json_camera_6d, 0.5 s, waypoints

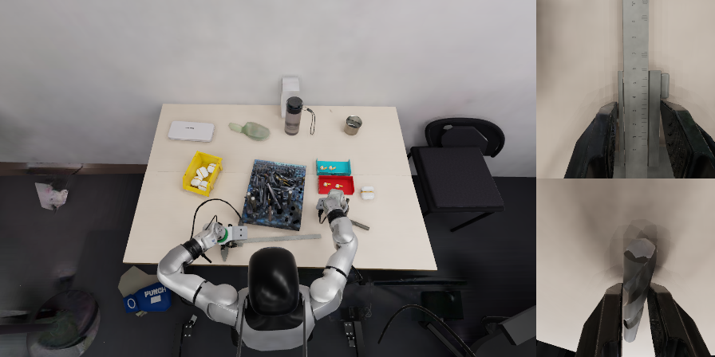R 302 161 1107, 32 55 77, 39 -82 42, 16. L -127 247 1068, 37 40 84, 5 89 -45, 29. Camera 1076, -1 -45 -89
{"right": {"position": [0.302, 0.161, 1.107], "rotation": [-0.864, -0.163, 0.477, 0.389, -0.818, 0.423], "gripper": 0.016}, "left": {"position": [-0.127, 0.247, 1.068], "rotation": [0.926, -0.211, -0.312, 0.050, 0.890, -0.453], "gripper": 0.029}}

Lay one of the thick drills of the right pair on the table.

{"right": {"position": [0.303, 0.160, 1.105], "rotation": [-0.858, -0.172, 0.484, 0.399, -0.815, 0.419], "gripper": 0.000}, "left": {"position": [-0.127, 0.248, 1.068], "rotation": [0.926, -0.212, -0.311, 0.051, 0.889, -0.454], "gripper": 0.000}}
